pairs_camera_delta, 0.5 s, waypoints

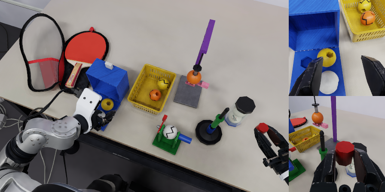R 274 81 529, -32 -74 59, 95 -28 16, 23. L -111 34 661, 45 -33 83, 84 48 -26, 51. Camera 687, 0 -48 -88

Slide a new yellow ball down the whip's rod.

R: position x=+0 y=+0 z=+0 grip=-23 | L: position x=-27 y=+12 z=+32 rotation rx=-4.2 ry=-4.4 rz=-5.9 grip=+1
